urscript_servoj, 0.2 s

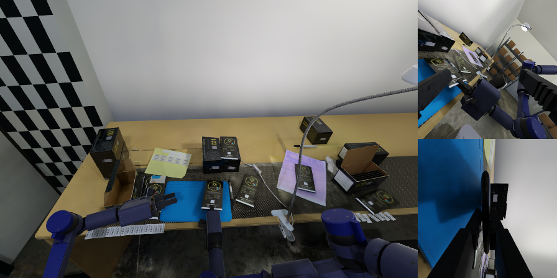R joints -29 104 -21 -63 -31 86 23, 555 -13 47, 98 6 -17, 17 1 99, 8. L joints 56 106 -95 -91 -68 77 29, 506 123 205, 34 -94 0, -67 -24 70, 82. Base. Camera 170 0 744, 77 0 -64, 1 -100 1
servoj([-0.5019, 1.8080, -0.3613, -1.0922, -0.5324, 1.4978, 0.4015]) # right
rq_move(229) # right
servoj([0.9773, 1.8575, -1.6655, -1.5946, -1.1876, 1.3356, 0.4988]) # left
rq_move(0) # left
set_base([0.000, 0.000, 0.0000])

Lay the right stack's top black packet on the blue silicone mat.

servoj([-0.5214, 1.8173, -0.3666, -1.0522, -0.5463, 1.4807, 0.4206]) # right
rq_move(255) # right
set_base([0.000, 0.000, 0.0003])
